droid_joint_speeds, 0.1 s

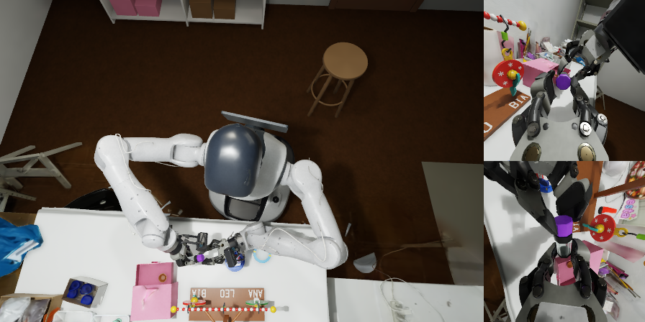R joints -115 43 133 -116 -20 -38 23, 413 -116 185, 30 46 -84, 86 25 45, 28. L joints -14 -58 38 -123 -18 21 57, 389 -70 200, 59 -79 19, -80 -54 27, 27. Camera 328 77 1340, -31 -8 -95, -25 97 0

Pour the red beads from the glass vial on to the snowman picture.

[0.00, 0.00, 0.00, 0.00, 0.00, 0.00, 0.00, 1.00, 0.00, 0.01, 0.00, -0.01, 0.00, 0.00, 0.00, 1.00]
